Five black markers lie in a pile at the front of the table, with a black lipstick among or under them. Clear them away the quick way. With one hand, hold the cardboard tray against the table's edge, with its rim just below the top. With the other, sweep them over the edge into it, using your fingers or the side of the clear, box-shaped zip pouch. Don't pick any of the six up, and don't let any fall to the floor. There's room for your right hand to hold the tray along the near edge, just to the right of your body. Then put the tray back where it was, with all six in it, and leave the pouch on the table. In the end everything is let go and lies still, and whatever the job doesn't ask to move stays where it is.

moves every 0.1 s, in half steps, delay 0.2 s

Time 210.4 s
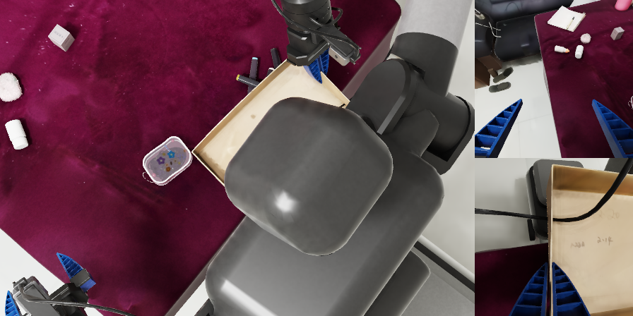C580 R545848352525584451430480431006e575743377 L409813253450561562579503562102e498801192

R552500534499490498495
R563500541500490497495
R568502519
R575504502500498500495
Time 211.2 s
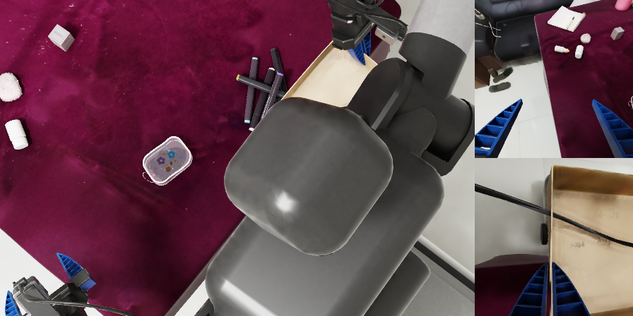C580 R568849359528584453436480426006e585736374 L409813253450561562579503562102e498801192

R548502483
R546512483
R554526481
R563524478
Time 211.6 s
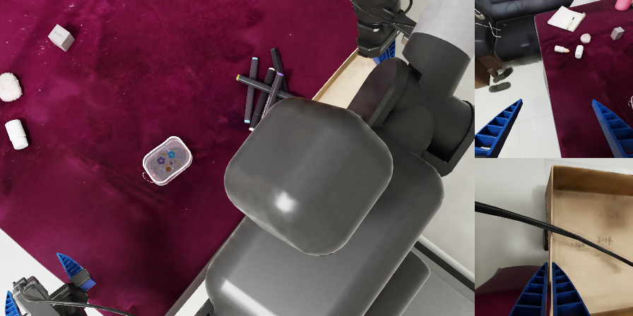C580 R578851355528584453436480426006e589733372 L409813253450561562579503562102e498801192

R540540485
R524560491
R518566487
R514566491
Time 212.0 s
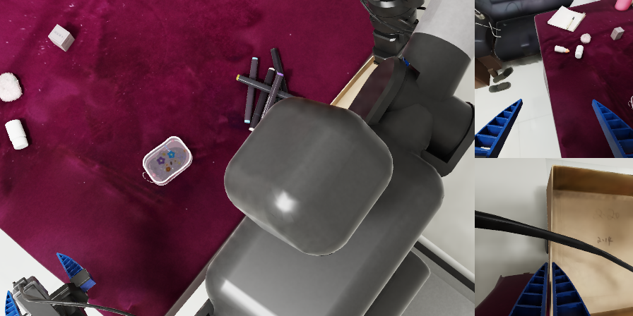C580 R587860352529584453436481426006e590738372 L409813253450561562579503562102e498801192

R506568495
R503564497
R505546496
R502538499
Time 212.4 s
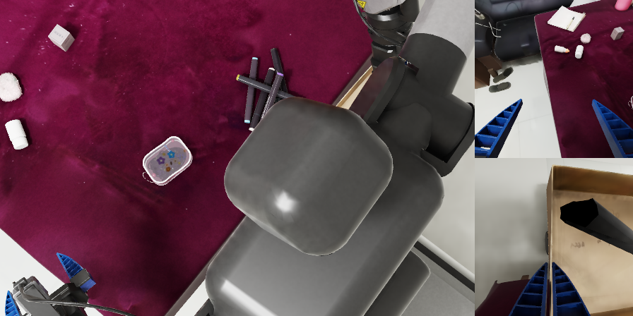C580 R588873351529583453436480426006e588749371 L409813253450561562579503562102e498801192

R497534503
R497530503
R497524503
R500514500
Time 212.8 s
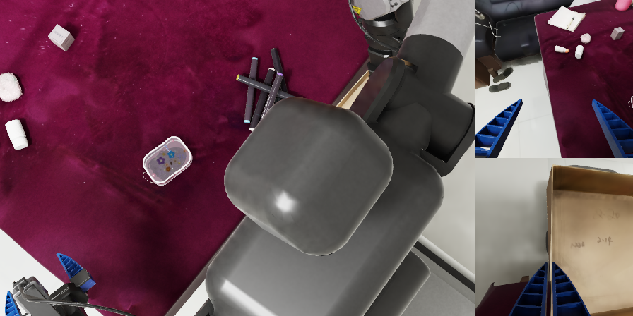C580 R588880352529584453436481426006e586756370 L409813253450561562579503562102e498801192

R494506502
R491502505
R488502507
R490502506
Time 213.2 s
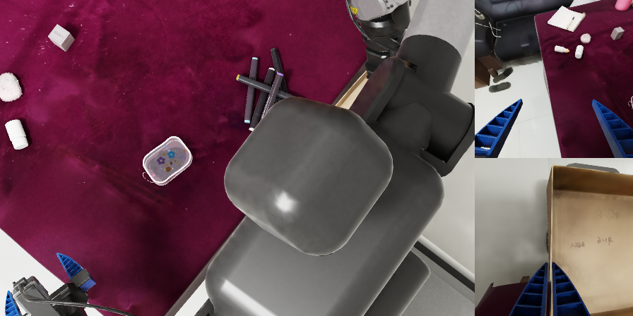C580 R587882353529583453436481426006e584759370 L409813253450561562579503562102e498801192

R493502504
R491502505
R490502506
R491500505
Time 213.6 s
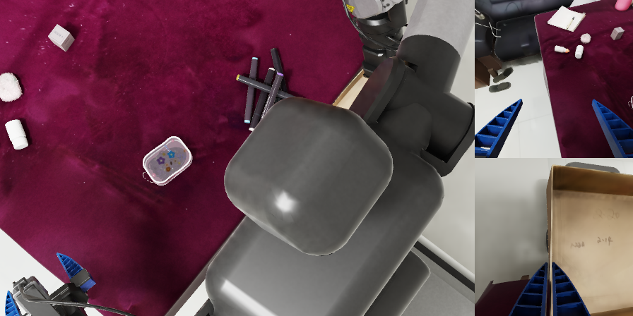C580 R586882354529583453436481426006e584760370 L409813253450561562579503562102e498801192

R493500501
R494500500
R496500501
R496500501
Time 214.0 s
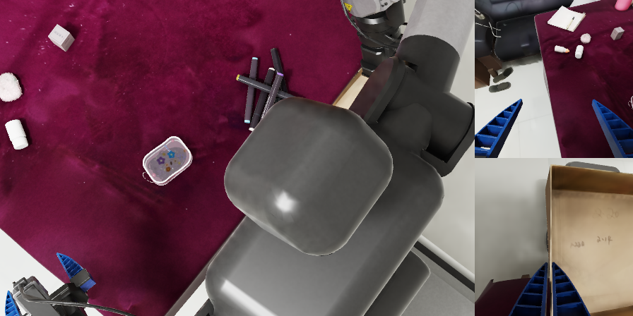C580 R585882354529583453436481426006e583760370 L409813253450561562579503562102e498801192

R496500501
R496500501
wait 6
R494500502
R491500505
R493502504
R493502504
R493502504
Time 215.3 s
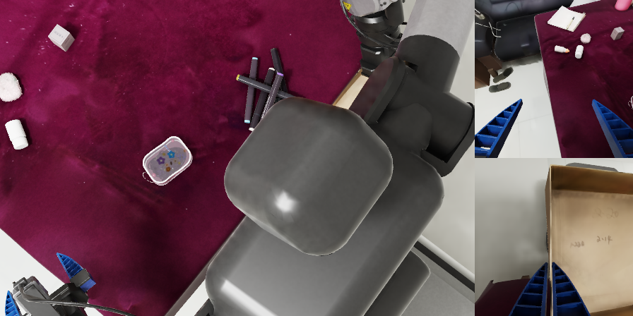C580 R585882354530583452435481426006e583760370 L409813253450561562579503562102e498801192

R493502504
R493502504
R493502504
R493502504
R493502504
R493502504
R493502504
R493502504
R493502504
R493502504
R496500501
R500500500
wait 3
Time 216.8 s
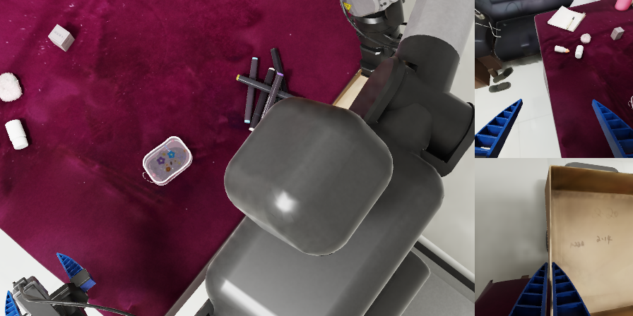C580 R585882354529583453436481426006e583760370 L409813253450561562579503562102e498801192

hold
hold
L502502509500504500500e496500501
L508508535503514497500e488504505
L518516571507526496500e474506509
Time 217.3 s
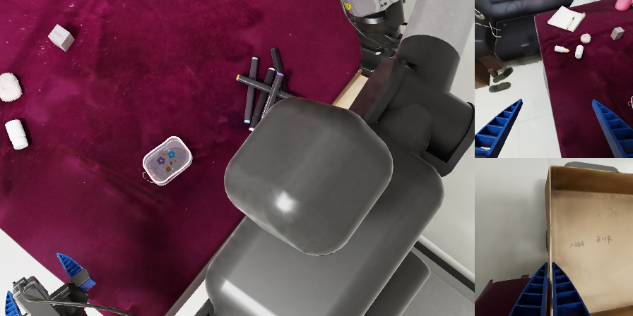C580 R585882354529583453436481426006e583760370 L409813253450560562579503561102e497802192

L531522602510540497500e463508515
L549524626513552494500e450508521
L564524642516560494500e438508526
L584524649515566496500e432506531
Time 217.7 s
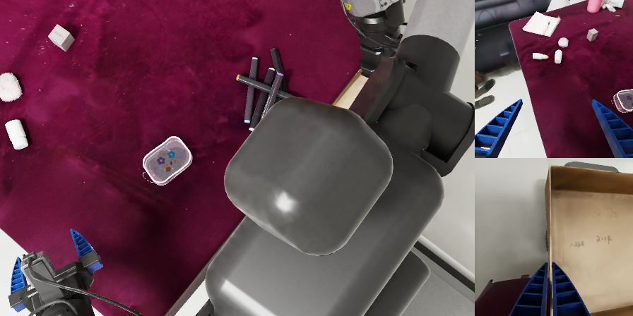C580 R585882354529583453436481426006e583760370 L415817272471557577593497537102e490803195

L601528645515570496500e426502536
L612530633514572498500e423496539
L617536611512570498500e420490541
L617542587509568498500e421484543
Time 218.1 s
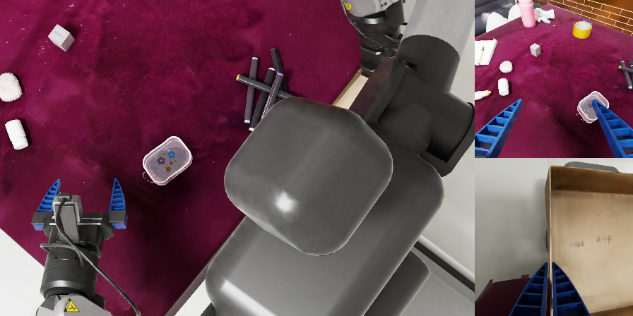C580 R585882354529583453436481426006e583760370 L435823301514548587599494487102e476803202

L607552562504562499500e422478544
L589560537501554502500e427474543
L567566514498548504500e430468541
L543570495495540507500e436466538
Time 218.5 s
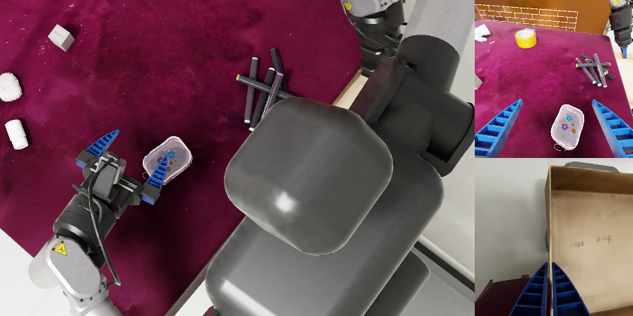C580 R585882354529583453436481426006e583760370 L458833315551543574583496445102e461799210

L516572481494532508500e442464536
L494568474492524509500e449464533
L476562471490518513500e455464527
L467552470492512515500e464468522
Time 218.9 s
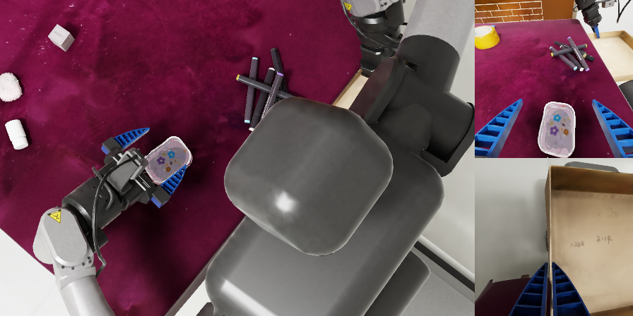C580 R585882354529583453436481426006e583760370 L463847312565548558567498426102e449792218

L463542471493508511500e473474518
L467530476495506509500e480480514
L478516487497504505500e486488509
L491506495e495494504
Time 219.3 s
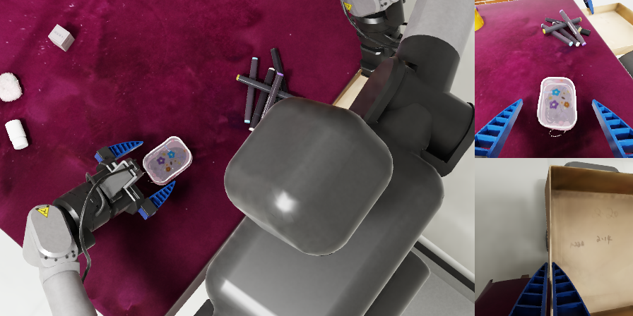C580 R585882354529583453436481426006e583760370 L456856307565556551562500422102e443787221

hold
hold
hold
hold
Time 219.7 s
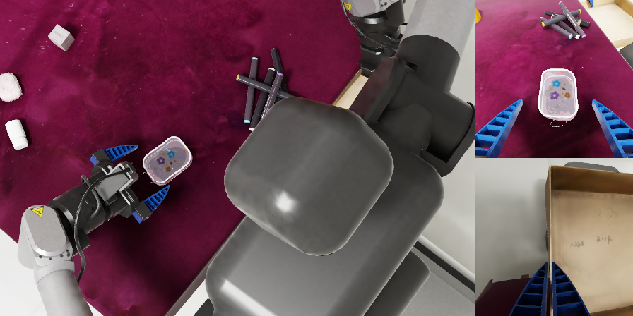C580 R585882354529583453436481426006e583760370 L455856306565557551562500421102e442787223

L504510502500500500495
L507522505500500500495
L508528506500500500492
L508528506498500501495
L508528506
L505518503
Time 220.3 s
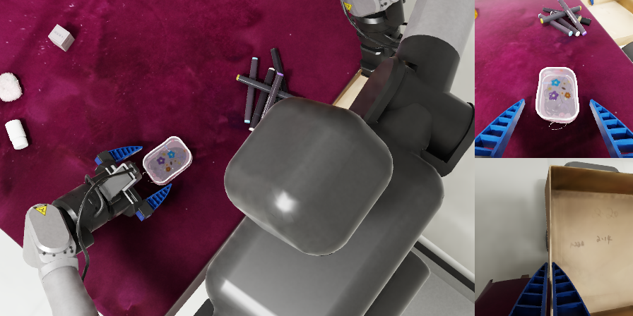C580 R585882354529583453436481426006e583760370 L456861307565557550561500421093e443788225

L504518502
L504520505500502500500
L504518505
L503506503500500500460
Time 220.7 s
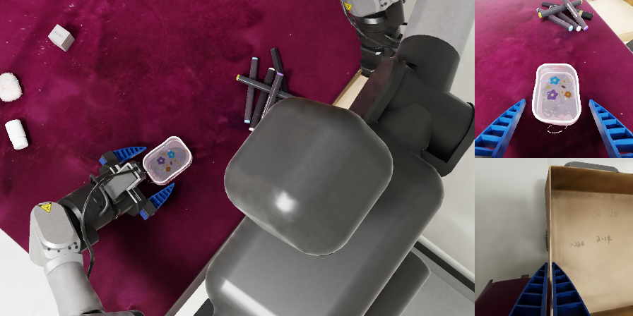C580 R585882354529583453436480426006e583760370 L458866307565557550561500421093e445789228

L501502502500500500460
L500502500500500500473
L499502498500500500490
L499500498500500500492
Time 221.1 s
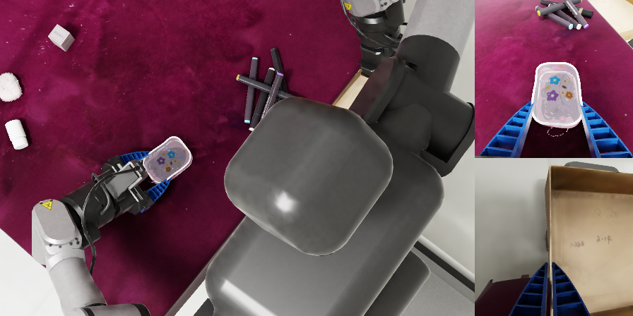C580 R585882354529583453436480426006e583760370 L458866308565557549560500420061e446789230

L500500500500500500492
L500500500500500500492
L500488500
L500476500
L499470498
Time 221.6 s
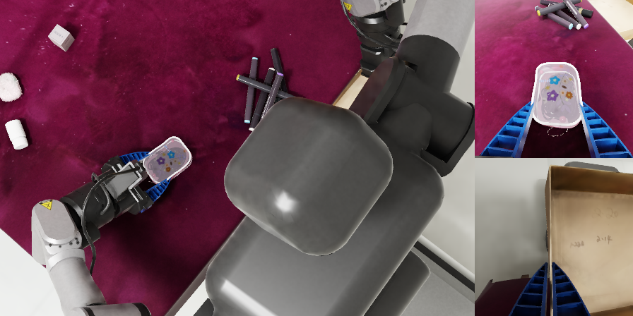C580 R585882354529583453436480426006e583760370 L458866308566557549560499420061e445789230

L499472498
L500472500
L500470500
L500482500
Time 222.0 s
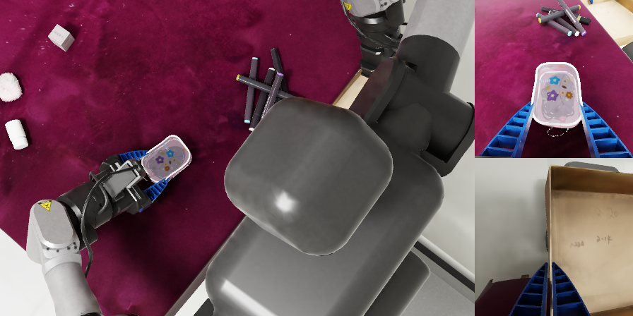C580 R585882354529583453436480426006e583760370 L458860308565557549560500420061e443788226

L498494501
hold
hold
L508506519498496501490e504504507
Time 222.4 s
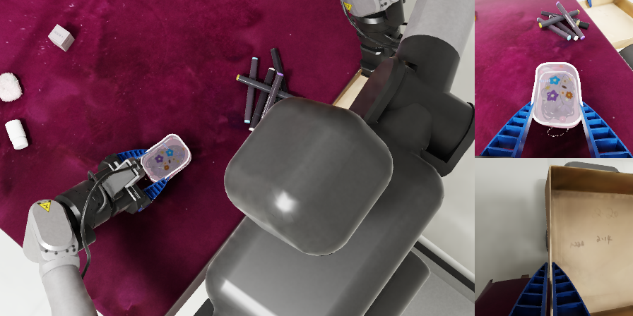C580 R585882354529583453436480426006e583760370 L458858308565557549560500420061e443788225

L531520565497488503490e517514533
L565528618497482500490e533524564
L589520652500480500490e546526586
L599508658503478500490e551520588
L593490636507482499490e547512575
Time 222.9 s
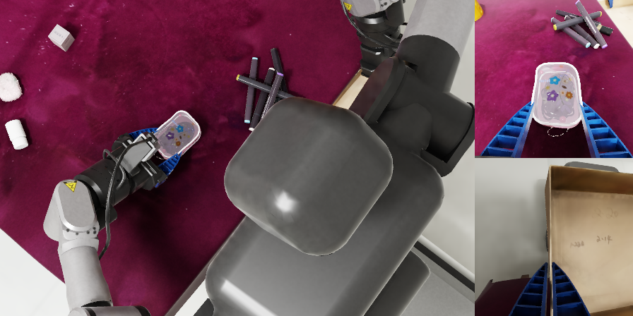C580 R585882354529583453436480426006e583760370 L468863329557560556571498429061e448790234

L565488584504490499490e533506548
L527494535e515502521
L504500507
hold
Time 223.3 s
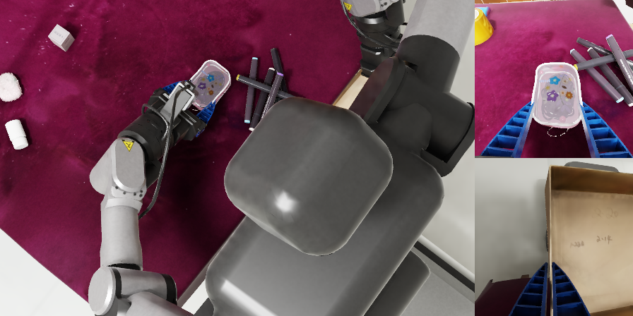C580 R585882354529583453436480426006e583760370 L481861348553557563577500436061e455793245

hold
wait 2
L503504500500492500490
L504512499500484500490
L512522493500476500490
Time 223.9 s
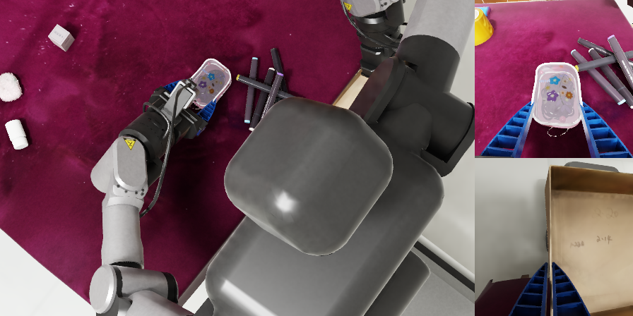C580 R585882354529583453436480426006e583760370 L481861348550558564579500438061e456794243

L515526490500472500490
L515518490500484500490
L521508490
L523502493501502502490
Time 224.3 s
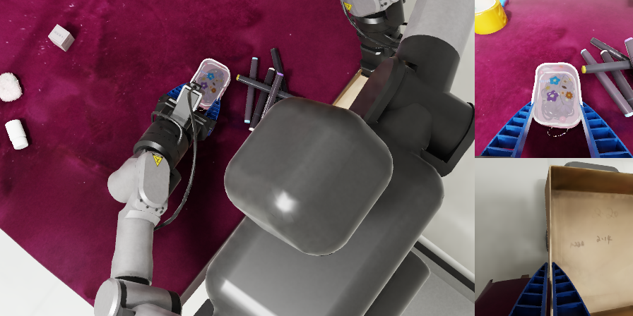C580 R585882354529583453436480426006e583760370 L483866347540558571588500452061e457796238

L530504493
L522502495
L525500495500502497490e494496502
L529500494500504497490e494496502
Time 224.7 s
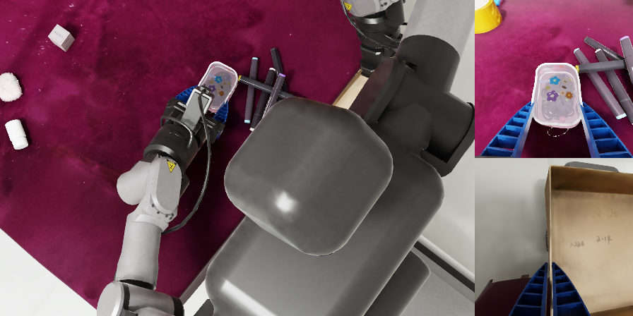C580 R585882354529583453436480426006e583760370 L487866346540558571587501451061e457797237

L529502494
L525500495501504502490
L529500497
L530500496500504500490
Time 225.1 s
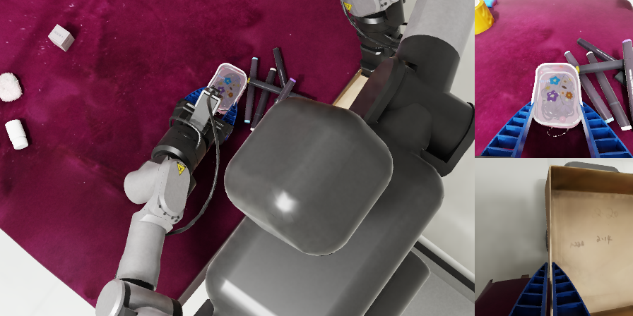C580 R585882354529583453436480426006e583760370 L492866346542557571586500449061e457797237

L535500494
L530500496500504500490
L530500496
L530500496499504498490
